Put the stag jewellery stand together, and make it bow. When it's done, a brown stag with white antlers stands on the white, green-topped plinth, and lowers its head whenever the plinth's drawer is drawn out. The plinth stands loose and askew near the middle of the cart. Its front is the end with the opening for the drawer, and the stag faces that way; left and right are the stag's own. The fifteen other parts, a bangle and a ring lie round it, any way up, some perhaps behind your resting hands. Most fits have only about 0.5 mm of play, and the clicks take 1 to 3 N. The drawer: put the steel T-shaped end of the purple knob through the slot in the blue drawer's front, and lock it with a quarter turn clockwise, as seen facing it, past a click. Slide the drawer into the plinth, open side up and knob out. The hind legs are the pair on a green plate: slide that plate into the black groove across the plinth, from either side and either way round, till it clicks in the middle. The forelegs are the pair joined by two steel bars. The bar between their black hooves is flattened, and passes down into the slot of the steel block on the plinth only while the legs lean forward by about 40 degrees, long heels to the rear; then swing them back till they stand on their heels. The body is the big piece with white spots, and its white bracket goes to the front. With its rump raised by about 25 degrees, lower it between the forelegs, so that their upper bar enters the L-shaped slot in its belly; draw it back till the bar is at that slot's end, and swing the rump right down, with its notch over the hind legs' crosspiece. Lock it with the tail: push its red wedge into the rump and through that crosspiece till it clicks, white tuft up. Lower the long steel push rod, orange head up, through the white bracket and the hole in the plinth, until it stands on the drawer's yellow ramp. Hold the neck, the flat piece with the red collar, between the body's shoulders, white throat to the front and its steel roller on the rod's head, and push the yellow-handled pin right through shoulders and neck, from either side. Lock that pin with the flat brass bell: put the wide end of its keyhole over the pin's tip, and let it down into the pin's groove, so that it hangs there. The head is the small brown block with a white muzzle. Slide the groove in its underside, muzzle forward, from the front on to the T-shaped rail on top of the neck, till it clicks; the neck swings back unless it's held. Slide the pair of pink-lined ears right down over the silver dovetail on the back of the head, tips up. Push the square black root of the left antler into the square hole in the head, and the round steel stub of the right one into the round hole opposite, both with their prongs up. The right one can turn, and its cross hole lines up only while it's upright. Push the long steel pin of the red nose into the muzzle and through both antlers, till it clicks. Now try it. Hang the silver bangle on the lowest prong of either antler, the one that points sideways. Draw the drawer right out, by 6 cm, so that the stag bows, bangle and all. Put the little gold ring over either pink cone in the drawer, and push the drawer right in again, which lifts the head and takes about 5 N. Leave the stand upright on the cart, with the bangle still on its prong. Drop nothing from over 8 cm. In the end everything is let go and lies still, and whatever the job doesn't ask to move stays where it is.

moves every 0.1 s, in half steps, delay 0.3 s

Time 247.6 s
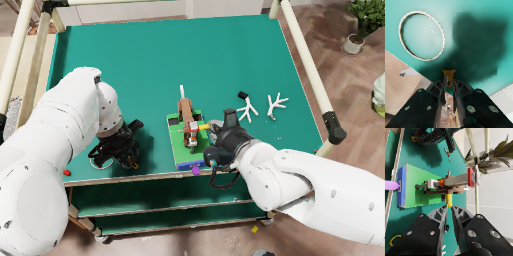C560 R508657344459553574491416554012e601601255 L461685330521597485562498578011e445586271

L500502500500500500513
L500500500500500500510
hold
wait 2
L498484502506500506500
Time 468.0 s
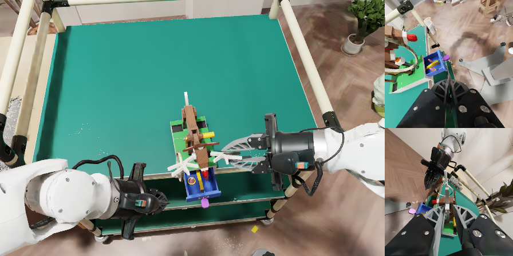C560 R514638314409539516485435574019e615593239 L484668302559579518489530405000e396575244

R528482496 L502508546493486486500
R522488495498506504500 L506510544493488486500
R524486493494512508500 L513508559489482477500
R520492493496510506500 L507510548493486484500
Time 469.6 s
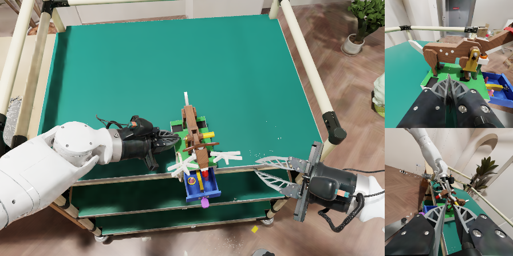C560 R529638308414525544530454584021e622585221 L491671342582547534538501407000e414599257

R472556466479526519500
R472556468479526519500
R468558468479526519500
R467558472479526517500
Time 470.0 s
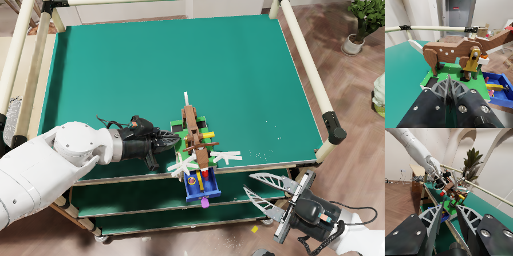C560 R526647303422521559552470580030e622587221 L491671342582547534538501407000e414599257

R465556472479526519500
R467556476479528519500e476572505
R467554480479526519500e472576500
R473552487481528519500
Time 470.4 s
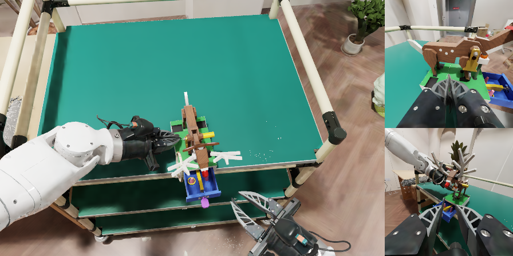C560 R520658299433520571571489570030e619597224 L491671342582547534538501407000e415599257

R474544493481528517500
R474540493483524515500
R482524497489516511500
R488520501489516511500
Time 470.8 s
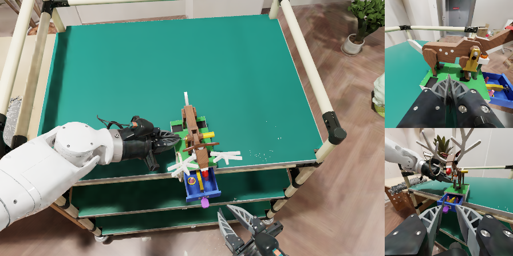C560 R515669296446522581584508554030e613610225 L491671342582547534538501407000e415599257

R490518505489518511500
R486516503489514509500
R492510504494510508500
R494506508494512508500
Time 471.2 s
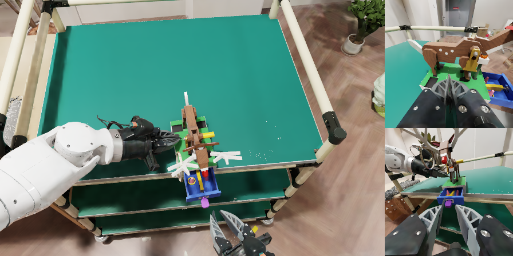C560 R512674296456526586589520540030e608619226 L491671342582547534538501407000e415599257

R493510510492514508500
R491508510491514510500
R493508510491514510500
R496504508496508506500
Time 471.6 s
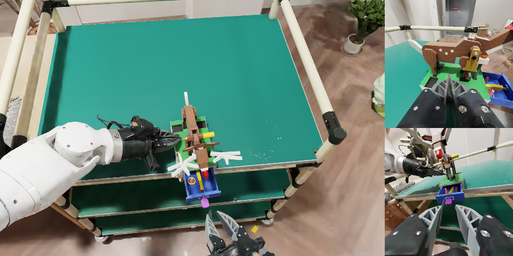C560 R510677297462529588591527530030e604624226 L491671342582547534538501407000e415599257

R498500504
hold
hold
hold
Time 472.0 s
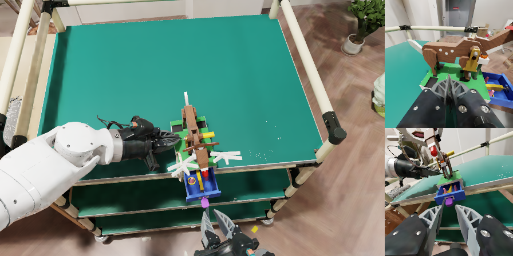C560 R509678298467531589592532523030e601627227 L491671342582547534538501407000e415599257

R495504512 L500510500498500498500
R491508526 L500522500
R490506532 L500522500
R492504530 L500516500
R493504524 L500510500
R493504520 L500508500
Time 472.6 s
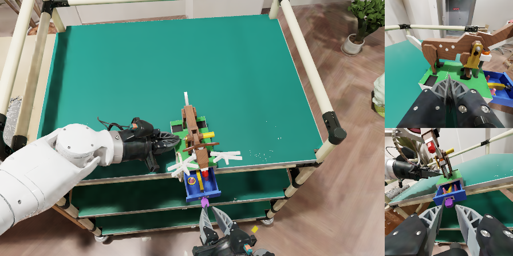C560 R508679301467531589592533522030e600628228 L491674342582547533538500407000e416601257

R495502522 L500506498
R495500526 L500506498
R494498530 L498506496
R494496532 L498506496
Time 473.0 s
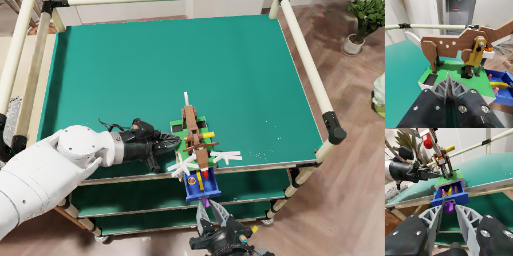C560 R506680306467531589592533522030e598629230 L491675343582546534538500407000e417602258

R496496534 L498506496
R498494538 L498506496
R496494536 L500506496
R496494536 L500506496
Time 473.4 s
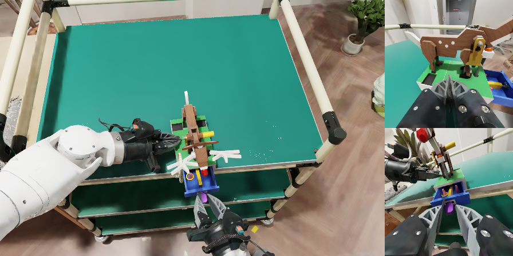C560 R505681310467531589592533522030e596629232 L491675343582546534538500408000e417602258

R499494524 L498506496
R499494520 L498506496
R499496522 L498506496
R499494524e492506500 L498506496
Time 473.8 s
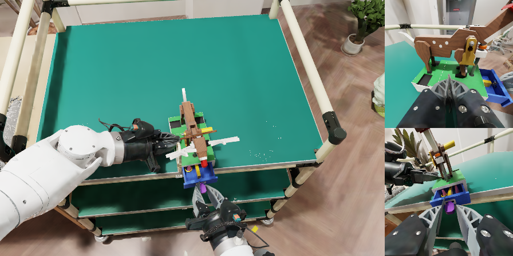C560 R504681316467531589592533522030e594630234 L491675343582546534538500408000e417602258

R499496518e494506498 L498506496
R499496514 L498506496
R499498514 L498506496
R499496518 L500504496
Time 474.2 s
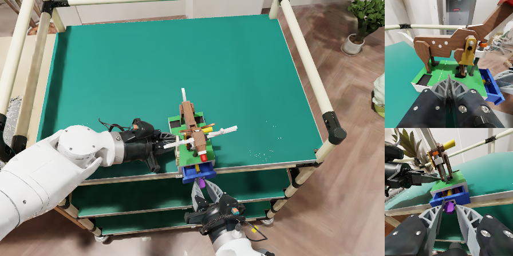C560 R504681319467531589592533522030e593630235 L491675343582546534538500408000e417602258

R499496518 L500504496
R499496512 L500504496
R500496508 L498504496
R500496506 L498504498
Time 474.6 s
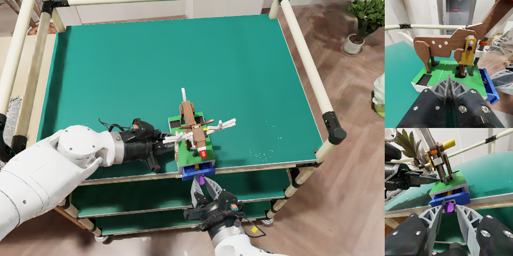C560 R503681321467531589592533522030e592631235 L491675343582546534538500408000e417602258

R500496504 L498504498
R500496504 L498504498
R500496504 L498504498
R500496504 L498504498
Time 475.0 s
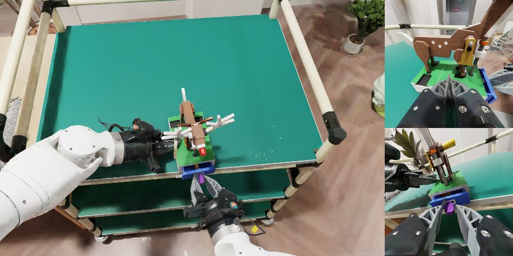C560 R503681322467531589592533522030e592631235 L491675343582546534538500408000e417602258

R500496504 L498504498
L498504498
L498504498
L498504498
L498504498
L498504498
L498508498
L498510498
R500500504 L498510498
R500500508 L498510498
R497502510 L498510498
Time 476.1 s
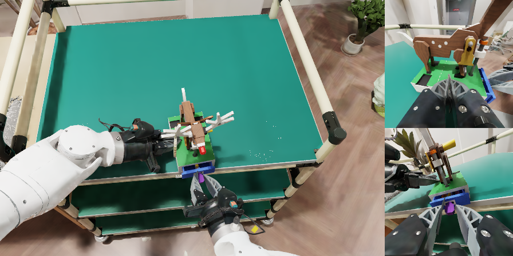C560 R503680322467531589592533522030e592631236 L491675343582546534538500407000e417602258

R497504510 L498510498
R498506508 L498510498
R498508506 L498510496
R498508502 L498510496
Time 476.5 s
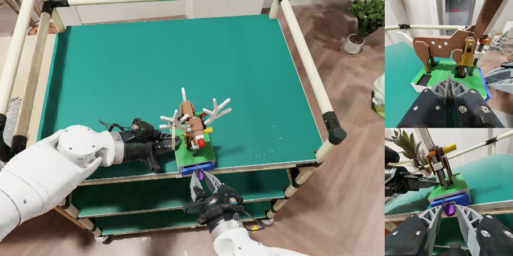C560 R503679324467530590592533522030e591631236 L491675343583546533537500407000e418602258

R500508498 L498510496
R500506498 L498510496
R500506498 L498510496
R500506498 L498510496
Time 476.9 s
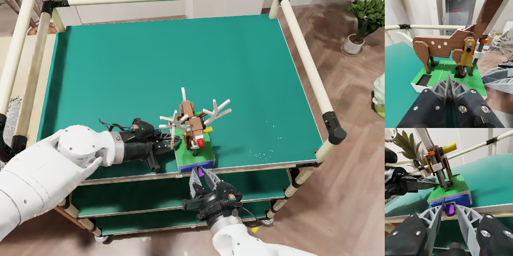C560 R503679326467530590592533522030e591630237 L491675343582546534538500407000e417602257

R500506498 L498510496
R500506498 L498510496
R500506498 L498510496
R500506498 L498510496
R500506498 L498510496
R500506498 L498510496
R500506498 L498510496
R500506498 L498510496
R507496474 L487490485
R517486453 L477470475
R517488439 L468464468
R513494441 L473462473506498496500
R511498449 L479470475
R504504466 L491478489
R504506470 L492476496
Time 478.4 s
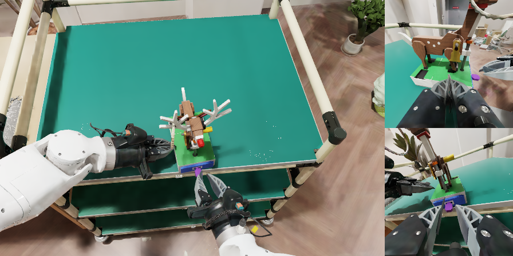C560 R506675319468529590592532522030e595628234 L487672337582547533538499407000e410598254

R506504470 L490476493
R506504470 L488478493
R504504472 L492478498
R503506474e505502482 L492478500
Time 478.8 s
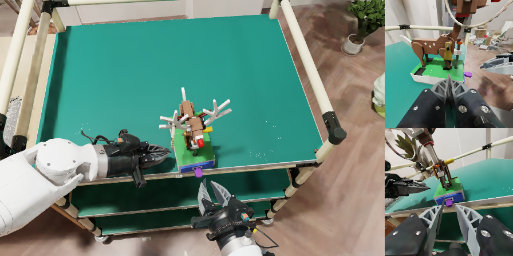C560 R508674314468529590592532522030e598627232 L484671332582547533538499407000e405596250

R503506474e505504482 L492478500
R503506476 L492480500
R503504480 L494480500
R501506484 L496482504
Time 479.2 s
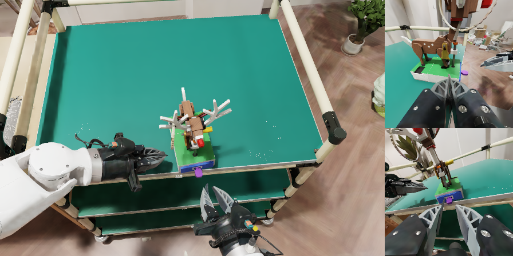C560 R509673311468529590592532522030e600626230 L482669329582547533538499407000e402595248

R501508488 L500484508
R499510490 L501486510
R499510490 L501484512
R499510490 L501484510
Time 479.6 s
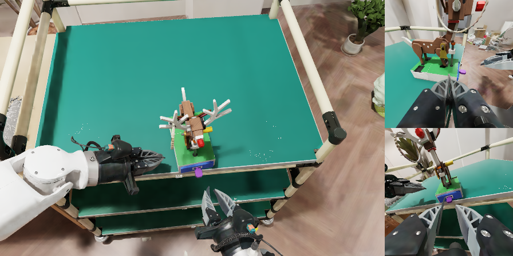C560 R509672309468529590592532522030e601626228 L481669327582547533538499407000e400594246

R499510490 L501484510
R498506492 L502488508
R500504496 L500492506
L500494504
L500498504
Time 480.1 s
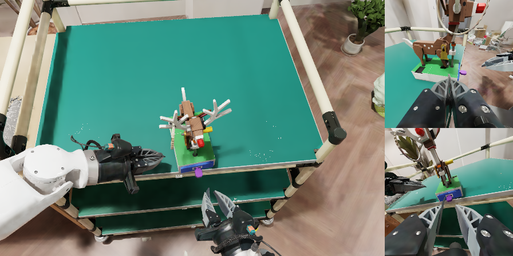C560 R509673308468530590592533522030e601626228 L481668328582546534538500407000e400594246

L500498502
hold
hold
hold
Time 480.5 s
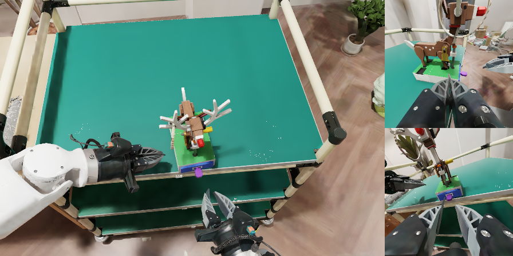C560 R509673308467531590592533522030e601626228 L481667328582546534538500408000e400594246

hold
hold
hold
hold
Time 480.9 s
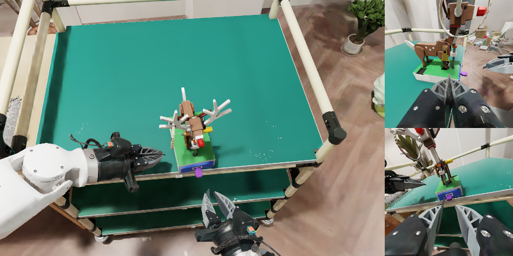C560 R509673308467531589592533522030e601626228 L481667329582546534538500408000e400594246

hold
hold
hold
hold
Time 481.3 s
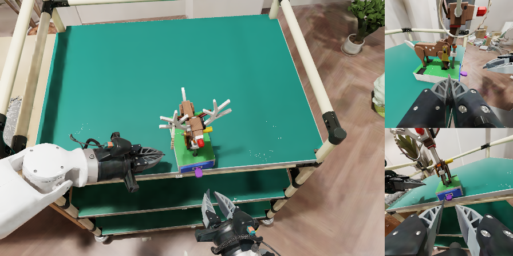C560 R509673308467531589592533522030e601626228 L481667329582546534538500408000e400594246

hold
hold
hold
hold
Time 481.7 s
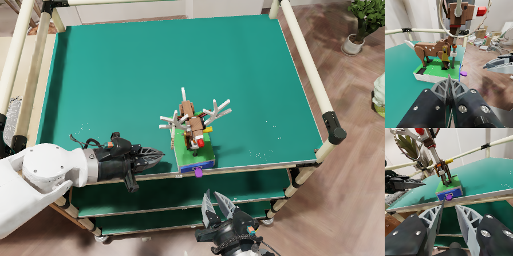C560 R509673308467531589592533522030e601626228 L481667329582546534538500408000e400594246

done
